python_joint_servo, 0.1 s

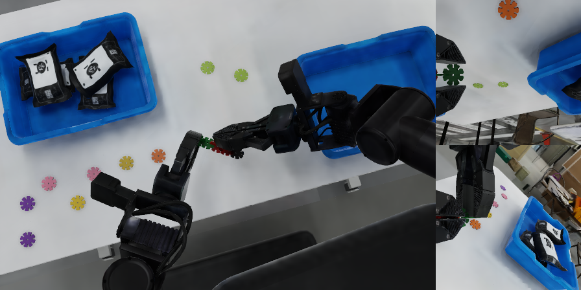R joints -17 -36 52 -80 -51 17 33, 357 -13 112, 19 86 -47, 68 -46 -57, 2. L joints 10 28 -40 -98 103 -9 13, 367 43 100, 68 -46 -57, 47 -32 82, 31. Camera 149 49 1008, 21 -6 -97, -26 -97 0
right.servo_j([-0.298, -0.633, 0.912, -1.403, -0.887, 0.295, 0.569])
right.gripper.move(0.002)
left.servo_j([0.172, 0.481, -0.696, -1.709, 1.804, -0.153, 0.231])
left.gripper.move(0.031)

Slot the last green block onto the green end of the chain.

right.gripper.move(0.000)
left.servo_j([0.172, 0.482, -0.697, -1.707, 1.807, -0.148, 0.228])
left.gripper.move(0.015)
